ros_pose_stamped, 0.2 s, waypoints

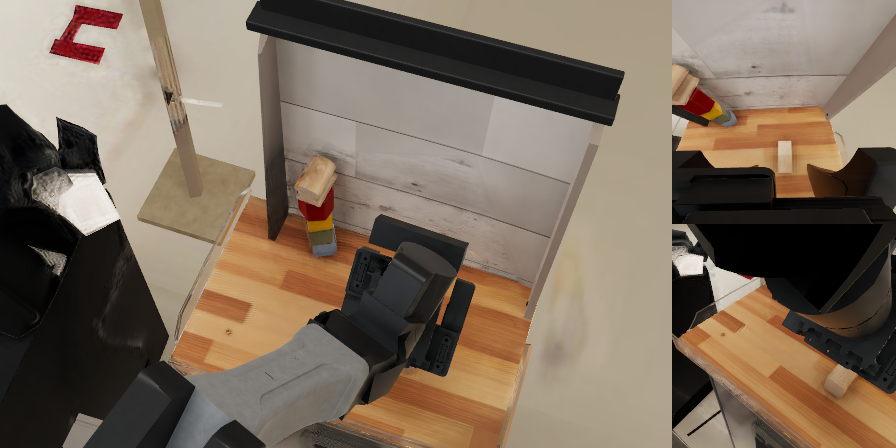R 273 -72 88, 71 -3 -70, -5 -100 0, 74. Camera -167 -149 1018, 50 18 -85, 33 -95 0
pose: {position: {x: 0.2731, y: -0.0724, z: 0.0882}, orientation: {x: 0.922, y: -0.023, z: 0.386, w: 0.009}}
gripper: {position: 0.0740}

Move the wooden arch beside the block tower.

pose: {position: {x: 0.2665, y: -0.0685, z: 0.0773}, orientation: {x: 0.928, y: -0.016, z: 0.373, w: 0.001}}
